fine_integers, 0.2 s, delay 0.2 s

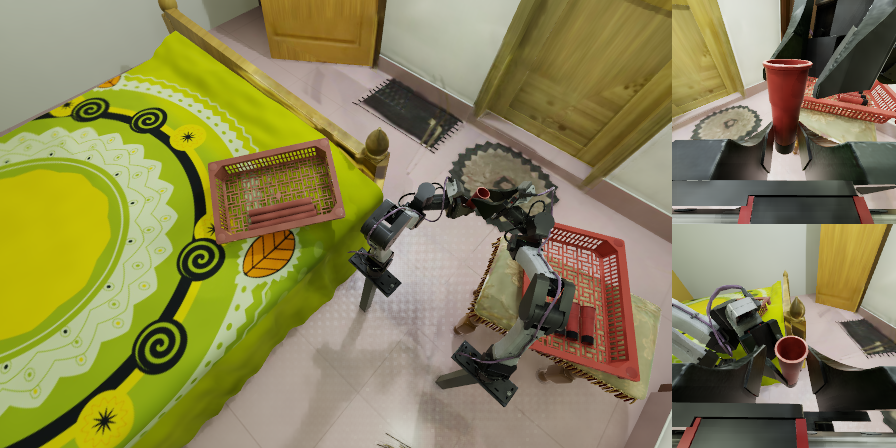R 356 131 297, 2 98 18, 99 1 -13, 61. L 355 142 222, 71 -69 11, -70 -72 1, 34. Camera -429 23 1220, 34 35 -87, 72 -70 0
35611,13062,29662,-11407,-9780,-11947,6115,35478,14215,22211,16511,-6660,18484,3419

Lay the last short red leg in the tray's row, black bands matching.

36395,13472,27257,-11844,-9697,-11598,6168,35463,14092,21912,16563,-6651,18267,0
